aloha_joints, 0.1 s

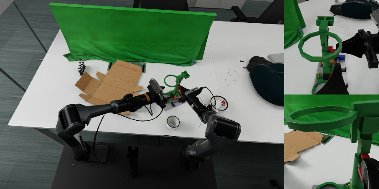R joints -15 91 -25 -52 -61 23, 369 -242 166, 86 48 -17, 49 -87 -1, 0. L joints -58 97 -66 -11 -8 13, 281 -135 238, 53 -78 -33, -84 -55 -3, 64. Camera -167 -20 934, 52 2 -85, 7 -100 2
[-1.014, 1.688, -1.153, -0.185, -0.133, 0.219, 0.64, -0.261, 1.593, -0.443, -0.902, -1.063, 0.394, 0.00]

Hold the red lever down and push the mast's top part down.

[-0.959, 1.750, -1.389, -0.211, 0.082, 0.252, 0.23, -0.261, 1.598, -0.450, -0.898, -1.048, 0.388, 0.00]
